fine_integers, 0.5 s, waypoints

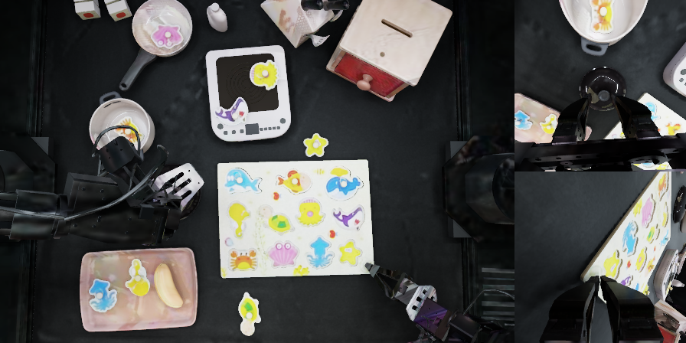R -152 -228 24, 39 63 -67, 36 57 74, 0. L -11 160 48, 18 17 -97, 61 -79 -2, 35. Camera -12 3 677, 7 -2 -100, 1 -100 2
-15218,-22826,2376,7481,25864,11432,0,-1096,15990,4766,-28614,-9720,-3471,3455

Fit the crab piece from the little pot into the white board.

-14925,-23317,1674,7509,25878,10996,0,6750,21427,10118,-30798,-2916,-1005,3486
